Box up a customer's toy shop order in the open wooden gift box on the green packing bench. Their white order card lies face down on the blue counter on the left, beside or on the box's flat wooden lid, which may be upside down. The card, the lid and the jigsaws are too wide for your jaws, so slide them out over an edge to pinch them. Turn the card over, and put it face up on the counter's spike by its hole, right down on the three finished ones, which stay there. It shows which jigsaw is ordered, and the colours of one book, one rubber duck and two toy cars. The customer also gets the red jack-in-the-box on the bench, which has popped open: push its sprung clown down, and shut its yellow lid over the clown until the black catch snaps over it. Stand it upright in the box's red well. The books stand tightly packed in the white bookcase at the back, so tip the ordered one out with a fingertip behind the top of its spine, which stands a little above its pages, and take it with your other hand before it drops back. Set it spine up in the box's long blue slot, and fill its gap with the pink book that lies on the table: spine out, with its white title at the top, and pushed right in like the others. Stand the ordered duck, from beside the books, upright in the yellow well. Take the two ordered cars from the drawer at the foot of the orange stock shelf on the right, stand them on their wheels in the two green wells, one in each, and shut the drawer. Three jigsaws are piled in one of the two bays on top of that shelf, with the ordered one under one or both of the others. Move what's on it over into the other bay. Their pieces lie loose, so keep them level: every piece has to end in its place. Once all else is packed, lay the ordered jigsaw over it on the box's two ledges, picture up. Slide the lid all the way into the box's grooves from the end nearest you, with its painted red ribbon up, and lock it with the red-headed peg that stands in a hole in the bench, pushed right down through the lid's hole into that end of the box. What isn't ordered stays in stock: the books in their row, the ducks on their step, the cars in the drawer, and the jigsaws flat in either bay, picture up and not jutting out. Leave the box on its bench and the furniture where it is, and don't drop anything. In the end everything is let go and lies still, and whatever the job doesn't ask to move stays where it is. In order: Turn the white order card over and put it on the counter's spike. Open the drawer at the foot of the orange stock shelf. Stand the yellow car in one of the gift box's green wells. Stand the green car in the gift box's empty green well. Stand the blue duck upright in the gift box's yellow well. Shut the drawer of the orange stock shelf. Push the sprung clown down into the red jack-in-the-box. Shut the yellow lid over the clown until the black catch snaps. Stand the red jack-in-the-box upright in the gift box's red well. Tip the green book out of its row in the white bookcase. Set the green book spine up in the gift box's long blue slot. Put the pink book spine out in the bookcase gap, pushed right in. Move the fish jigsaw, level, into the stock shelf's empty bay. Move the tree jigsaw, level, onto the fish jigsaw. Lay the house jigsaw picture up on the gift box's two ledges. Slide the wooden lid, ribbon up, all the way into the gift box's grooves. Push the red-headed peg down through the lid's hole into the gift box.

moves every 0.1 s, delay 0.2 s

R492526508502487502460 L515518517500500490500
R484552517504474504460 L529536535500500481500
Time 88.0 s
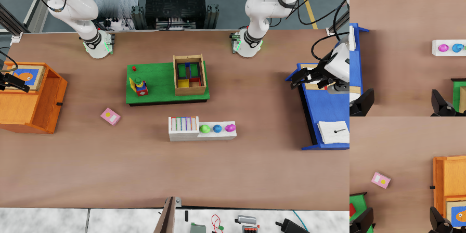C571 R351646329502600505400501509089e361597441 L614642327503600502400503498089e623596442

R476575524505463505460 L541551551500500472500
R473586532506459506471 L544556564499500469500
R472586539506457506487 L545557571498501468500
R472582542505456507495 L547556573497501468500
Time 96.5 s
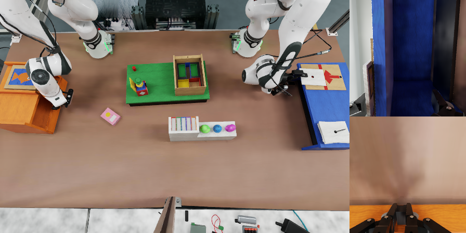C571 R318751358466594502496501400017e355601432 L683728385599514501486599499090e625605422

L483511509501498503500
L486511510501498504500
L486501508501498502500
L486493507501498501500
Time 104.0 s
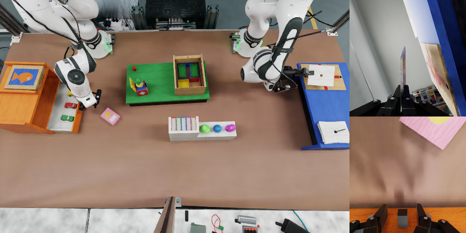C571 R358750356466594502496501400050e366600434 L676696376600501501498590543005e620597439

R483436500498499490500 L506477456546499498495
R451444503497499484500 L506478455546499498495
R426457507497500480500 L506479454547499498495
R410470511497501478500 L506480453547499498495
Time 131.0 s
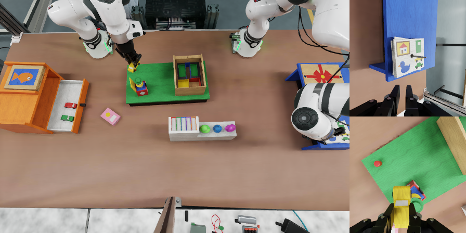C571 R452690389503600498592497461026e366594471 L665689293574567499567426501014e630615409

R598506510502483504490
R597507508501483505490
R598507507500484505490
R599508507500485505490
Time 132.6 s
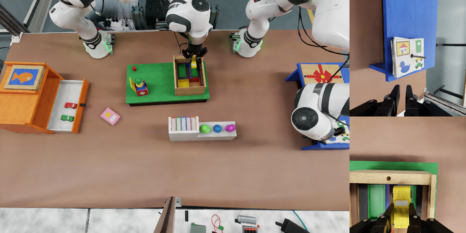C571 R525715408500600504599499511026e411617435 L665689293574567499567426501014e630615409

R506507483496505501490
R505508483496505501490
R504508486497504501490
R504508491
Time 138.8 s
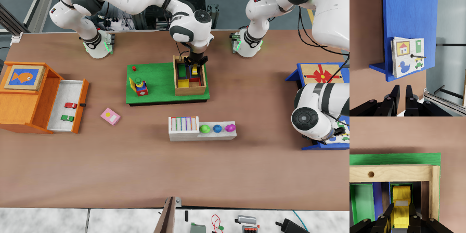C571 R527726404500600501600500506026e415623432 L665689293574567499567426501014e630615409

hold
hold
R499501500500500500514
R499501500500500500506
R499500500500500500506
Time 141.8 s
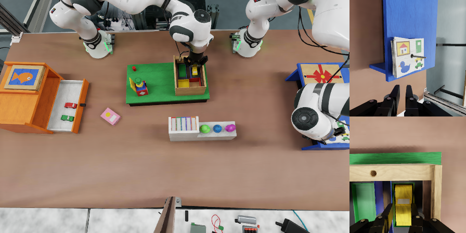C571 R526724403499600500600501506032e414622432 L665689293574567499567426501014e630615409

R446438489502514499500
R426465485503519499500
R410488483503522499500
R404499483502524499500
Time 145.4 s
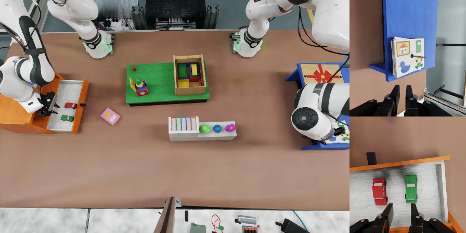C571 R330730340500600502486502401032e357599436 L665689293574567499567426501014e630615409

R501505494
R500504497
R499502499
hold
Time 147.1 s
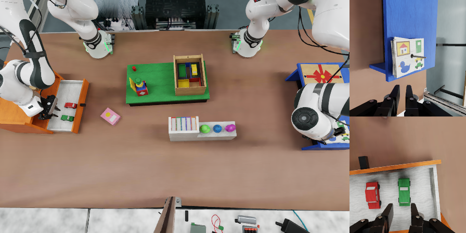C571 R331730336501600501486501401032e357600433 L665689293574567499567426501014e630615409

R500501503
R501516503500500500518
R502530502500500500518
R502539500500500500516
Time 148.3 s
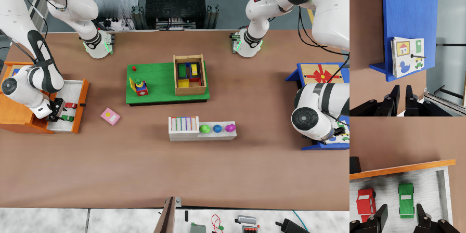C571 R332744338501600500484500401050e357603427 L665689293574567499567426501014e630615409

R499519494
R499519494
R499518494500497500500
R499515494501497500500
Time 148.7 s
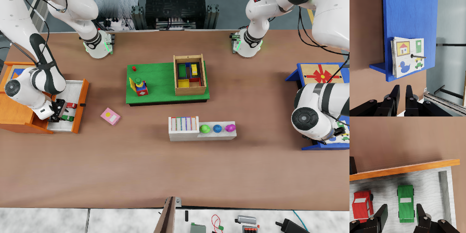C571 R332747338500600500483500401050e357605425 L665689293574567499567426501014e630615409

R499513494501497500500
R499510494501497500500
R499509493
R499509493
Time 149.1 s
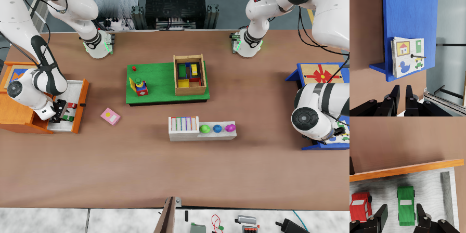C571 R332749338500600501483501401050e357606423 L665689293574567499567426501014e630615409

R499509493
R498508493
R497507494
R497504495
R498501497
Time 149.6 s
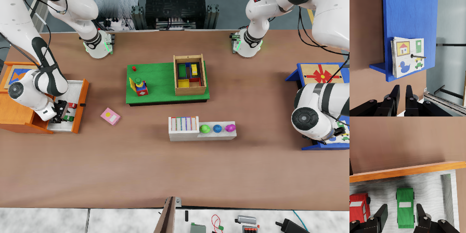C571 R332751337500600501485501401050e357606422 L665689293574567499567426501014e630615409

hold
R501498501
R501498502
R501498502
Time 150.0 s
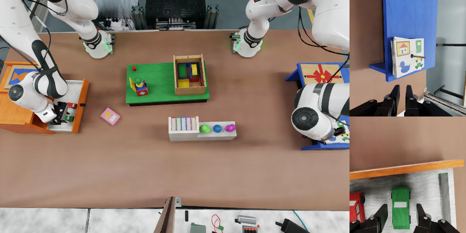C571 R331752336500600501486501401050e356608420 L665689293574567499567426501014e630615409

R501498502
R501498502
R501498502
R501498502
R501498502
R501498502
R501498502
R501498502
R501498502
R501498502
R501498503
R501499503
R501499503500500499460
R501500503500500500460
R501500502500500500460
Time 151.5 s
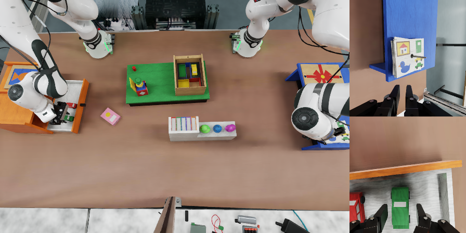C571 R331752336500600501486501401049e357607420 L665689293574567499567426501014e630615409

R500500501500500500469
R500500500500500500474
R500500500500500500475
R500500499500500500474
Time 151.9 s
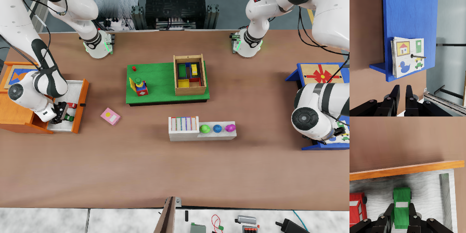C571 R332751336500600501486501401026e357607421 L665689293574567499567426501014e630615409

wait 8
R502471500 L471497506495487506540
R504442500 L442493512489475511540
R510417502500498500490 L418489515484465514540
R514402504499497501490 L406488514482461515528
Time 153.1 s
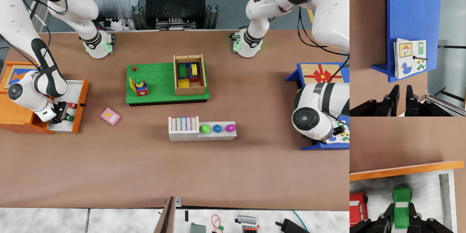C571 R332748336501600502486502401026e357605425 L660689296570571504571430510027e628615409

R531410515499491502490 L404490513482459516516
R546424525499486503490 L406493512482457516505
R561447535500480504490 L409499511482457517500
R570464542500476505490 L410504511482456517500
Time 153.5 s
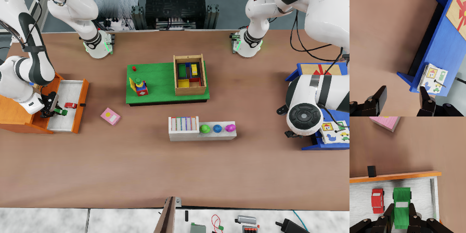C571 R341719338504600500493501400026e359597442 L630684302552584514569448550055e623616408

R572473545500473505490 L410514513482457517500
R571475546499472504490 L411521514483457516500
R569473545499472504490 L414530516483458515500
R568471543498472504490 L418537521483459513500
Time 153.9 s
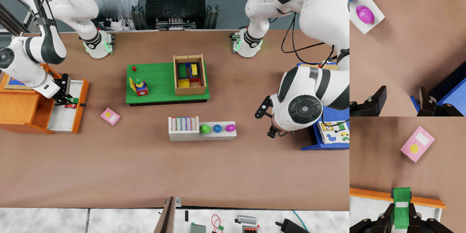C571 R363709348504600502515501401026e362594457 L604685305530594516551470580056e620616408

R569470542498473503490 L421542526484459512500
R571471540498473503490 L424544530484459512500
R574474539498473502490 L452531527489471508500
R577477537499473501490 L480518522494482503500
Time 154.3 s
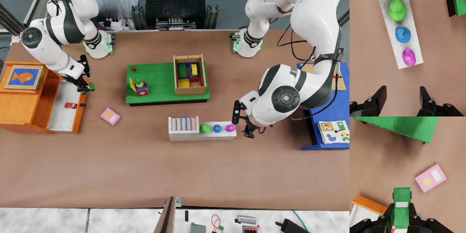C571 R387700361501600502543502410026e363593471 L575696307506600507517492598056e619613412

R581482535499474499490 L501505515498490500500
R583485532500475499490 L508500508498494499500
R585488528500475499490 L508499505499495499500
R588490525501475499490 L507501505499496499500
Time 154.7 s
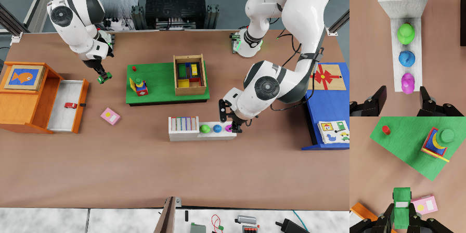C571 R411694374499600501567501425026e362594479 L565702312501600501501499600056e617609417

R591494522501476499490 L505502505499497500500
R595500519502476500490 L502501504
R598504516503476500490 L501500503
R600506515503476500490
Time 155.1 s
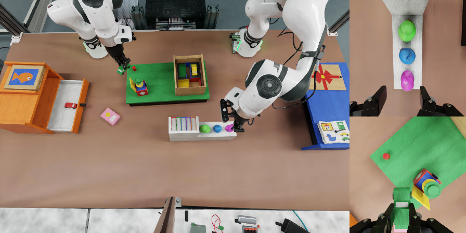C571 R436691385499600498584500445026e363594478 L567702312501600500498500600056e618607419

R601507513503477500490
R601507511502477500490
R601507509501476501490 L498501499
R601507509501476501490 L498501499
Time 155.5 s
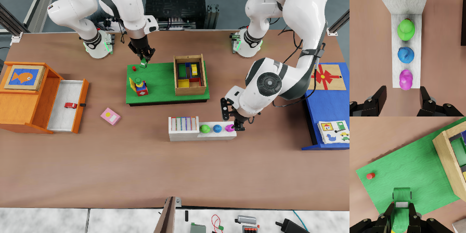C571 R463691395500600500595500468026e371594468 L567702313501600500497501600056e618607420

R598511509501477502490 L499501499
R595515508500478502490 L499501499
R578530502500483502490 L499501499
R563543498500487501490 L499501499
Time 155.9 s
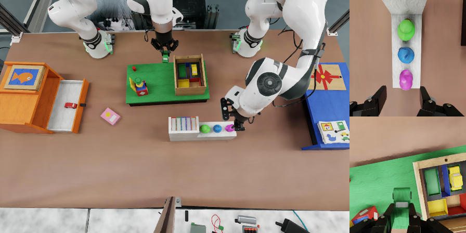C571 R490692403500600500600500492026e383597454 L567702313501600499497501600056e618607420

R541552492500493501490 L499501499
R528555488499496501490 L499501499
R520554486 L499501499
R516552487 L499501499
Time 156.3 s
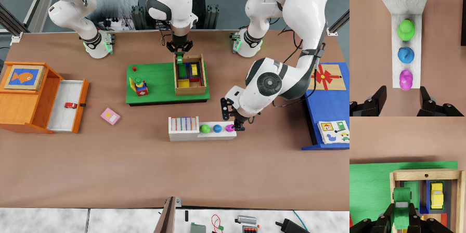C571 R505702407499600502600501506026e395604443 L567702313501600499497501600056e618607420

R514538489497501499490 L499501499
R511526490497501499490 L499501499
R508515491496502500490 L499501499
R507509490496502500490 L499501499
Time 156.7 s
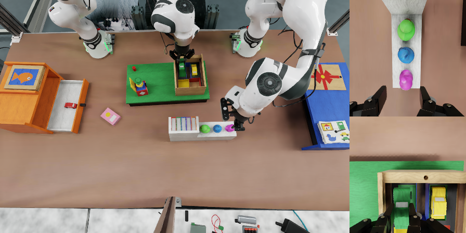C571 R508715406499600504600501508026e399608438 L567702313501600499497501600056e618607420

R507508490495502500490
R507508490496502500490
R506508492497502500490
R506507495
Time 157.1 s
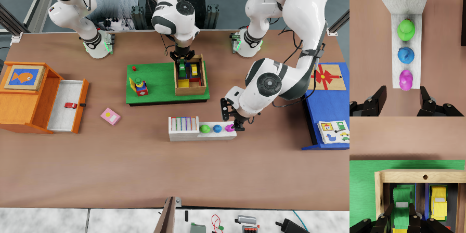C571 R508716405499600503600501508026e400608438 L567702313501600500497500600056e618607420

R505505496
R504502498
R503499499
R502498499
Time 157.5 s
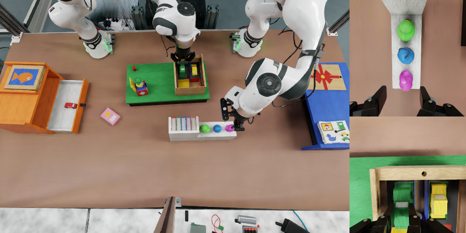C571 R509718404498600500600502506026e401609437 L567702313501600500497500600056e618607420

hold
hold
R498500501
R498500501
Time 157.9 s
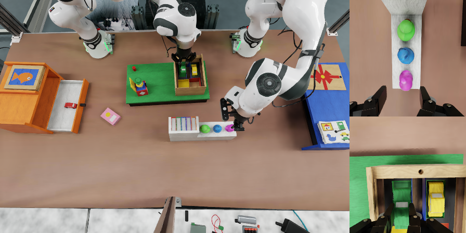C571 R510717403499600500600501506026e402610437 L567702313501600500497500600056e618607420

R497500501
R497500501
R497500501
R498500501
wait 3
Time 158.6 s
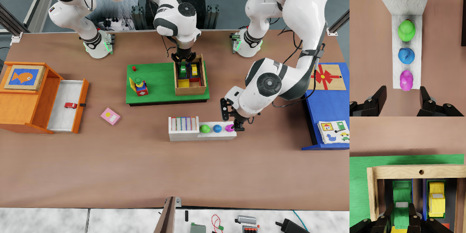C571 R510718403499600501600501506026e402610437 L567702313501600499497501600056e617607419

R498511501 L492507499501493499500
R497523501 L484515498501486499500
R497522501 L476521497501480499500
R499518500 L473525496500477499500
R500510499 L475532493499477499500
R501504499 L480535492499480498500
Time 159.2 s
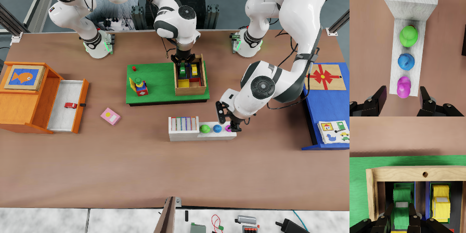C571 R509721404497600501600503507026e402611436 L562706313500600501485499599056e616609417

R501501498 L487532492498484498500
R501501498 L494529492498490498500
R500501499 L499524492497494497500
R498502499 L502519493497496497500
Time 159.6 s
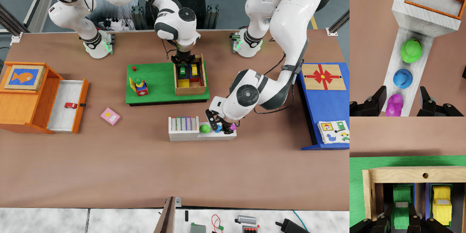C571 R509723404498600501600502506026e403611435 L554716313499600503468497595056e612613412

R497501500 L503516494497497497500
R497499500 L503513495497497497500
R498498500 L503511496497498497500
R498497500 L503510497497498497500
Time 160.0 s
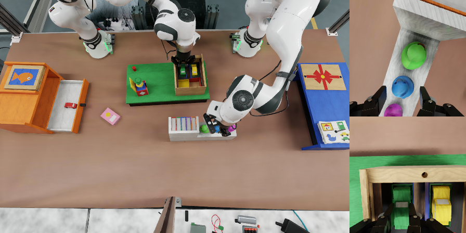C571 R509724404499600501600501506026e403611435 L553723312499600503466497594056e612616409

R498497500 L503509497497498497500
R498497500 L503509497497498497500
R498498500 L504508498497498497500
L504506498497498497500
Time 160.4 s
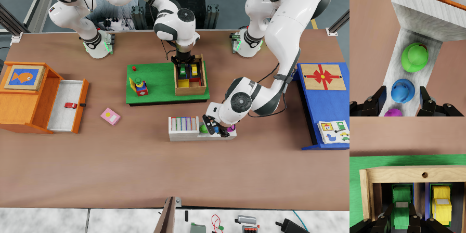C571 R509724404499600501600501506026e403611435 L553725312499600503466497594056e611617408

L504504498497498497500
L505502498497498497500
L505501498497498497500
L505500498497497497500
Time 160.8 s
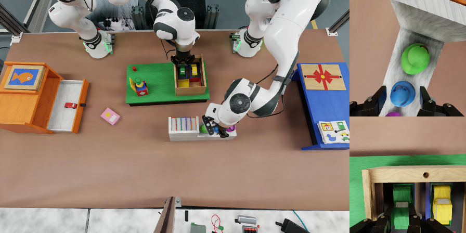C571 R509723404499600500600501506026e402611436 L553727312499600503466497594056e611618408

L505500498497497497500
L504500500498498498500
L503501502
L502501502
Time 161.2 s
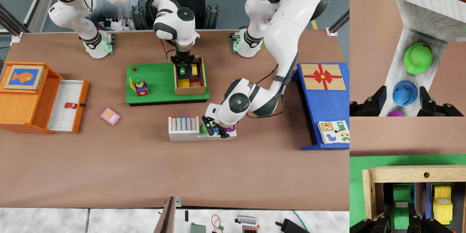C571 R509723404499600500600501506026e402611436 L553727311501600501464500593056e611618408

L502500503
L502499502
L501498502
L501497502
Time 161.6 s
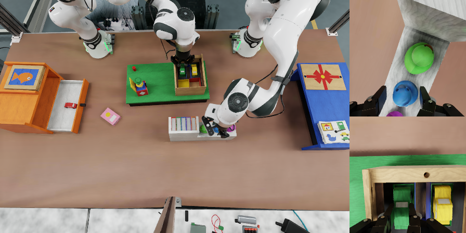C571 R509723404499600500600501506026e402611436 L553728311501600500463500593056e611618408

L502497501
L502497501
L501498501
L501499501
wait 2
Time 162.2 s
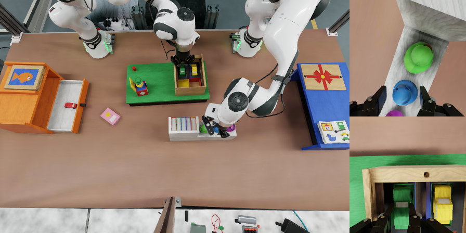C571 R509723404499600500600501506026e402611436 L554727311501600500464500593056e611617408

R501503500 L501500500500500500460
R501506500 L501500500500500500460
R501509500 L500500500500500500460
R501512500 L500500500500500500460
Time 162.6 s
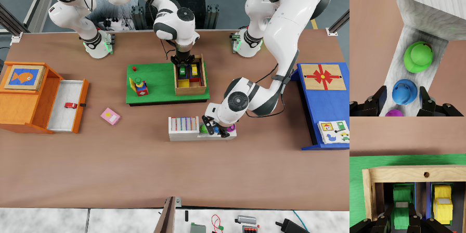C571 R509723404498600500600501506026e402611436 L554727311501600500463500593040e611617408

R502511500 L500500500500500500476
R503510499 L500500500500500500476
R503509499 L499500500500500500476
R503509499
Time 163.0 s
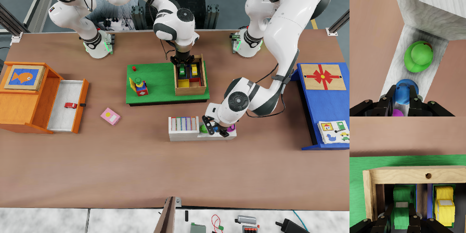C571 R508724404498600501600502506026e402611436 L554727311501600500463500593024e611617408

R503509499
R503509499
R503509499
R503509499
R503509499
R503509499
R503509499
R503509499
R503509499
R503492499
R503475499
R503475499
R502476500
R499481502
R498486504
R499490504
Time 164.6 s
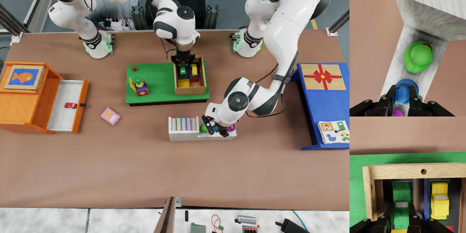C571 R509720403499600499600501506026e402610436 L554727311501600500463500593024e611617408

R499494503
R500498502
hold
hold
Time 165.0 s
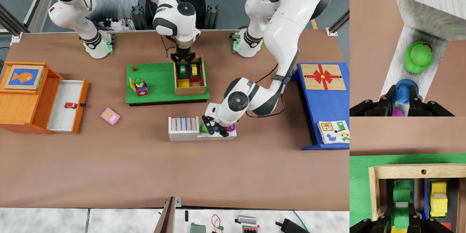C571 R509718403498600499600502506026e401609437 L554727311501600500463500593024e611617408

hold
hold
hold
hold
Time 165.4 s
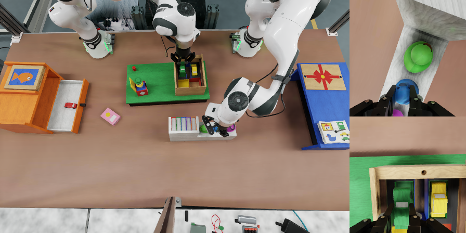C571 R509718403498600500600502506026e401609437 L554727311501600500463500593024e611617408

hold
R501505500
R501509500
R501512500
R501514500
R501516500
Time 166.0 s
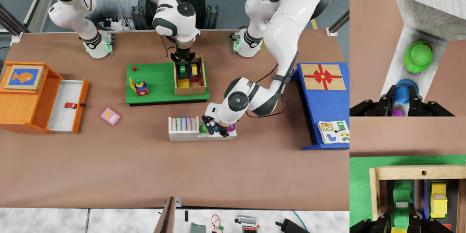C571 R509718404498600501600502506026e401609437 L554727311501600500463500593024e611617408

R502517499
R502516499
R503513498
R503511498
